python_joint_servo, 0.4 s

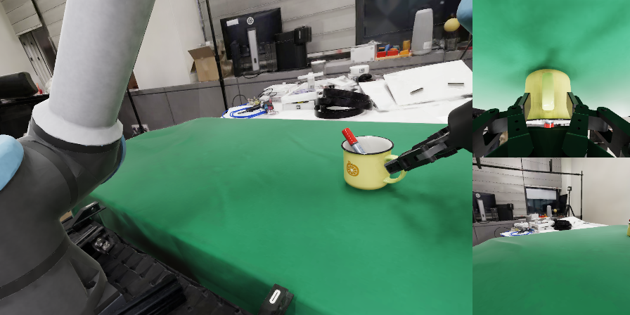R joints -243 -51 88 -89 -55 37, 491 -350 73, 29 71 -64, -93 37 0, 46. Camera -12 -392 314, 70 60 -39, 59 -79 -17
arm.servo_j([-4.238, -0.894, 1.532, -1.547, -0.954, 0.641])
arm.gripper.move(0.046)

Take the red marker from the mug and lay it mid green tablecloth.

arm.servo_j([-4.240, -0.922, 1.513, -1.498, -0.955, 0.638])
arm.gripper.move(0.048)
